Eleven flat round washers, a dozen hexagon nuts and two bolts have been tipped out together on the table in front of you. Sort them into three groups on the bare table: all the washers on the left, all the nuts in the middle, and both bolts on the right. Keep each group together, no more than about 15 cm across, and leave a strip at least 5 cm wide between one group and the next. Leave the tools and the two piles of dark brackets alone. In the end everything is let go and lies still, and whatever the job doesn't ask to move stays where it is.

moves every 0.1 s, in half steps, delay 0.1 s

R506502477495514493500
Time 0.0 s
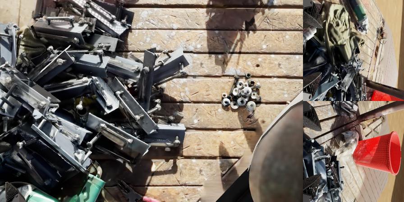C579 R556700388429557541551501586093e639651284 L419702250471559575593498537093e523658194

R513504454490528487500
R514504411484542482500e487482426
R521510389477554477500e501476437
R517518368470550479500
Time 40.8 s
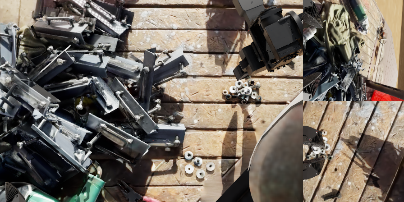C579 R559739317501600500593499538024e638645334 L419702250471559575593498537093e523658194

R491500493
R503502502
hold
hold
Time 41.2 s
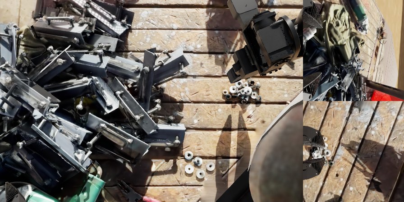C579 R556739315501600500593499536024e636648331 L419702250471559575593498537093e523658194

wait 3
R502528501500516500500
R502556501499532502500
R507554495498522499500
R507534495498506499500
R498518499
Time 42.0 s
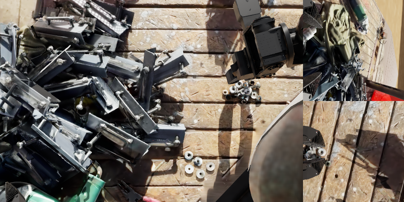C579 R557747316500600500597500522024e636650327 L419702250471559575593498537093e523658194

R498510499
R499504492
R501502486
R502502484
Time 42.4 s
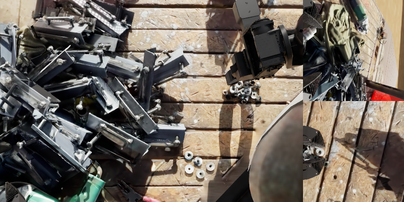C579 R557749315500600500597500522024e636650326 L419702250471559575593498537093e523658194

R501502483
R501502486498500499486
R501502488498500499485
R502500491500500500488
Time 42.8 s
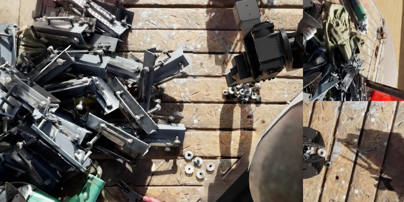C579 R557749314500600500597500522021e636650325 L419702250471559575593498537093e523658194

R502500491500500500490
R502500491498500499490
R501500496498500499490
R500486500
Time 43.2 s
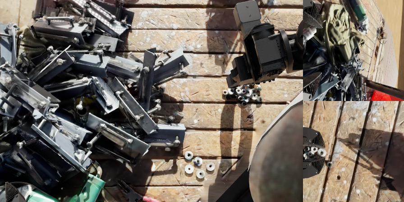C579 R557749313500600500598500522020e636650325 L419702250471559575593498537093e523658194

R500474500
R498450503
R499434504
R496454505
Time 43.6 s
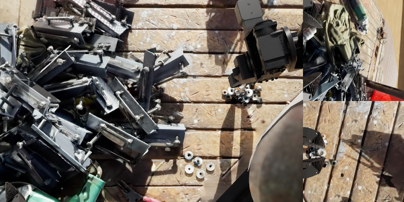C579 R557743313501600500597499523020e637649326 L419702250471559575593498537093e523658194

R498484503
R502498504
R501498506
R501498506
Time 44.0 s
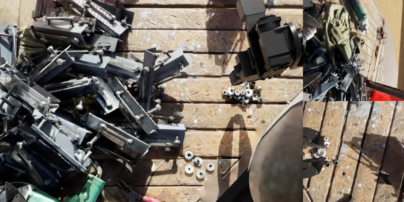C579 R557739313501600500597499523020e638649327 L419702250471559575593498537093e523658194

hold
hold
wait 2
R486502479500494500490
R472502458500488500490
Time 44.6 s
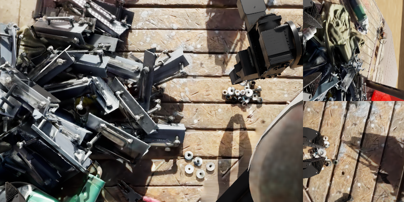C579 R557739313501600500597499523020e637649326 L419702250471559575593498537093e523658194

R449508422499478502490
R437516402500472503490
R430512389499470502490
R430506392500470500490
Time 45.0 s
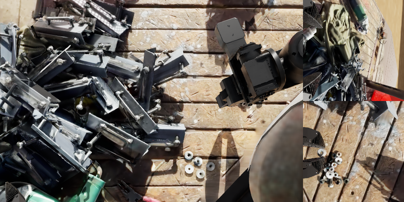C579 R548741298501600500593499537020e628655320 L419702250471559575593498537093e523658194

R428500395499470502490
R430500394499470502490
R445518418502476501490
R459534439502482501490
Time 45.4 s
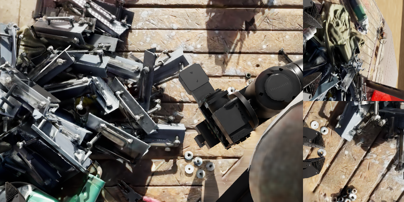C579 R534742277500600499584500555020e613660312 L419702250471559575593498537093e523658194

R483538474501490498490
R493530492
R498518503502500501514
R497508500502500501506
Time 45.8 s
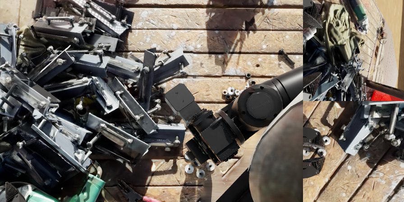C579 R531748272501600500580500560021e605661309 L419702250471559575593498537093e523658194

R497502498e491498511
R498502496e491498511
hold
hold
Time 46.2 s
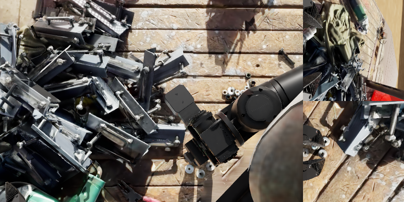C579 R531749271500600500581500559026e605661310 L419702250471559575593498537093e523658194

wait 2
R500482500
R500464500
R513460516499492502500
R530466536499488502500
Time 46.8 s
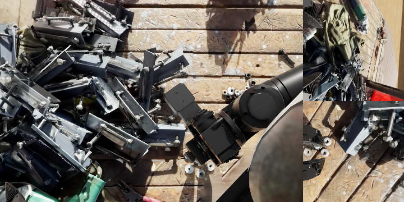C579 R531744272500600500579500561026e606660312 L419702250471559575593498537093e523658194

R556482572500480500500
R567492586500474500500
R575498599503472500500
R573492595502472501500
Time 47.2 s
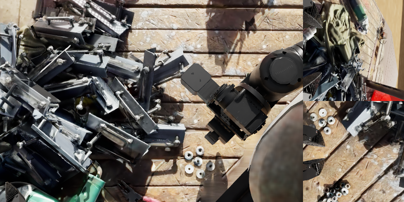C579 R543742285501600499569500572026e616656325 L419702250471559575593498537093e523658194

R574486597502472501500
R576482598502472501500
R557486576502478501500
R540492557502484501500
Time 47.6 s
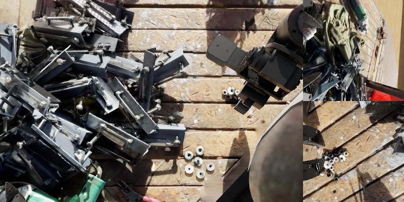C579 R559739303501600500553500585026e627646341 L419702250471559575593498537093e523658194

R516496525500492500500
R504498514
hold
hold
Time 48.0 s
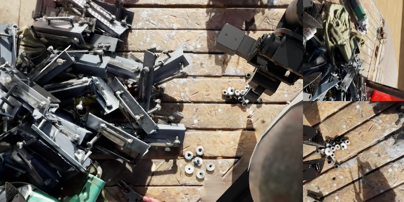C579 R563739308501600500549500587026e630642345 L419702250471559575593498537093e523658194

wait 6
R500518497500508500500
R498538496500516500500
R504540495500512500500
R505532497
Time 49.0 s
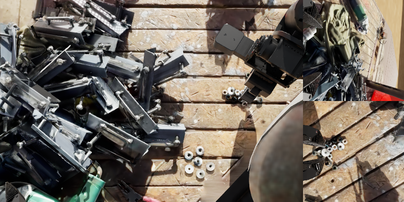C579 R562743308500600500554500584026e629643343 L419702250471559575593498537093e523658194

R504520498
R504514498
R504508498500500500484
R504506498500500500484
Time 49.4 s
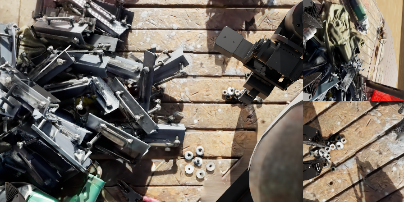C579 R562746308500600500555500583024e629644342 L419702250471559575593498537093e523658194

R504504498500500500487
R504504498500500500490
R506504499501500498490
R506502499501500498490
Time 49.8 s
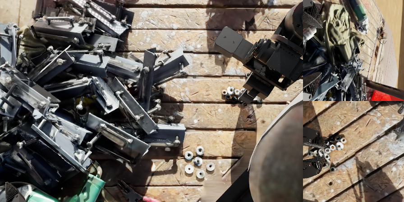C579 R562746308499600500555500583020e629644342 L419702250471559575593498537093e523658194

R506490499
R506476499
R500460500
R496452502
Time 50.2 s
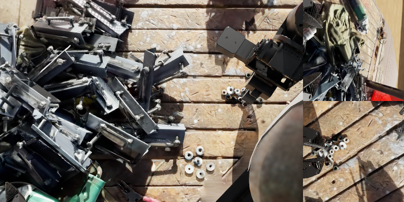C579 R563744307501600500555499584020e630644343 L419702250471559575593498537093e523658194

R495468503
R495488503
R496496505500500500492
R496496505
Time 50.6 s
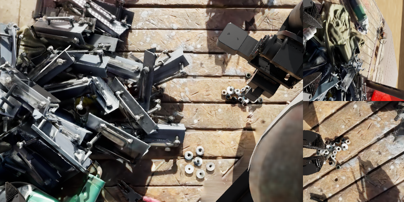C579 R563739307500600500555500584011e631642344 L419702250471559575593498537093e523658194

R496498505
R500500500
hold
hold
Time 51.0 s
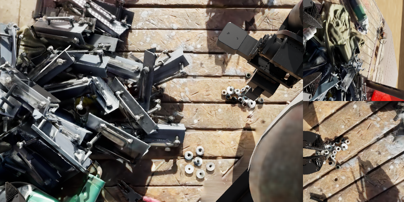C579 R563739307500600500555500584010e631642343 L419702250471559575593498537093e523658194

hold
hold
R506500482500532500515
R512498461500564500515
R525500443496572499511
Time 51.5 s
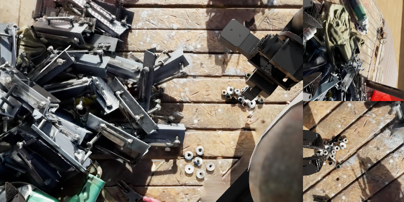C579 R562739306500600502568499573016e633643341 L419702250471559575593498537093e523658194

R521498440496570499500
R514500463497540500500
R507500478497510500500
hold
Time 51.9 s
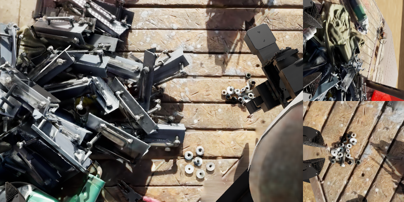C579 R566739298500600500590500544023e641646330 L419702250471559575593498537093e523658194

R498498503
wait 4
R499528502500488500500
R499558502500476500500
R502554504500484500500
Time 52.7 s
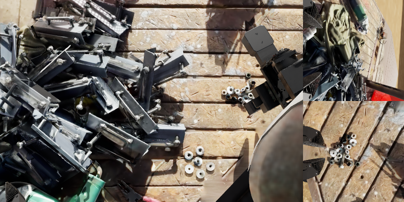C579 R566742298500600500587500549023e640646330 L419702250471559575593498537093e523658194

R500534503
R500518500
R500512497
R495506506
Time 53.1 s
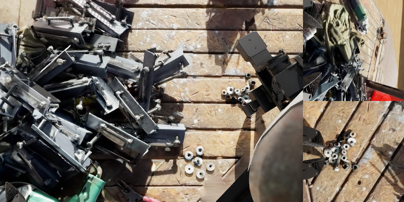C579 R566749298500600500585500552023e638647330 L419702250471559575593498537093e523658194

R491504511
R490502513
R491502511
R495502506500500500486
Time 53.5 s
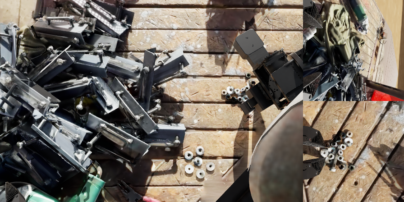C579 R565749300500600500585500553023e637647331 L419702250471559575593498537093e523658194

R499502504500500500486
R498502503500500500489
R499502502500500500490
R499502502500500500490
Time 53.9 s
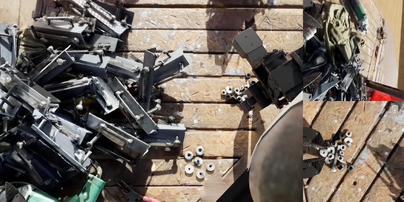C579 R564749300500600499585500553020e637647331 L419702250471559575593498537093e523658194

R499502502500500500490
R499488502
R499476502
R499450502
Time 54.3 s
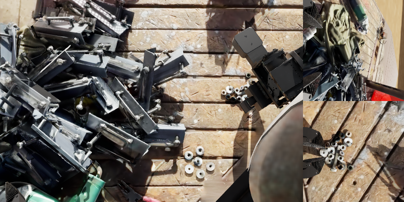C579 R564748301500600500585500553020e637647332 L419702250471559575593498537093e523658194

R502434501
R500456497
R500486497
R504500498
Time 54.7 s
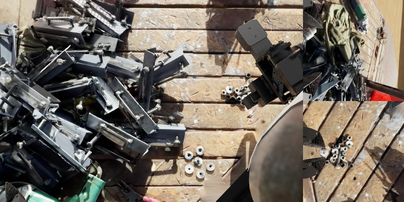C579 R564739301500600500585501553020e638645333 L419702250471559575593498537093e523658194

R504500498
R504500498
R504500498
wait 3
R487502474500484500490
R473504451500470500490
R443510414502450501490
R429516393502434501490
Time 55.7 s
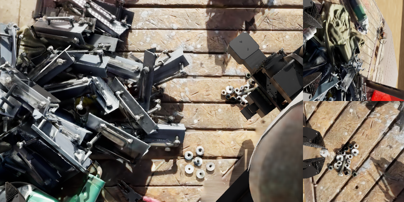C579 R561740294501600500576499565020e632649332 L419702250471559575593498537093e523658194

R418510377499428502490
R419504386500428503490
R435516411500444503490
R454534436502460501490
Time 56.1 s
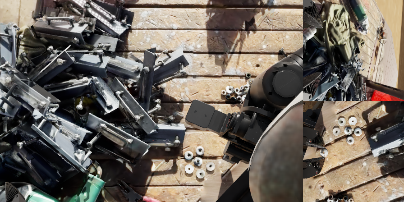C579 R547742270500600499536501593020e610657324 L419702250471559575593498537093e523658194

R480540474503480500490
R491530493502494501490
R498520506502498501514
R497508500500498500506
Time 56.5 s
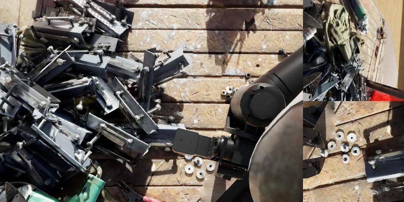C579 R543748265500600500524500597021e600659320 L419702250471559575593498537093e523658194

R494502501
R496500499
hold
hold
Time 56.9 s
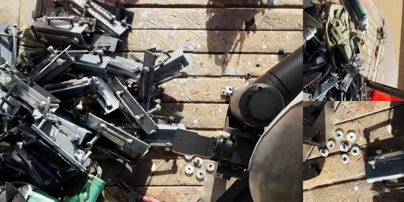C579 R543749265500600500523500597026e599659320 L419702250471559575593498537093e523658194

hold
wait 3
R500482500
R500464500
R501462524502490501500
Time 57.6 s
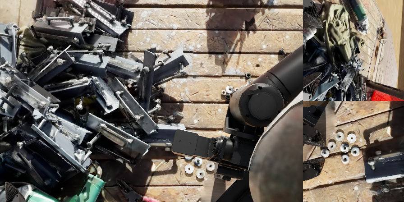C579 R543747264500600500523500597026e599658321 L419702250471559575593498537093e523658194

R507468549500480500500
R512484588502464501500
R512494611502452501500
R515498626504448501500
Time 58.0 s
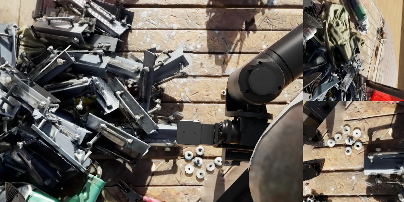C579 R546742275501600498502502600026e599654331 L419702250471559575593498537093e523658194

R514492625503448502500
R514488625503448502500
R514484625503448502500
R509488599503460502500
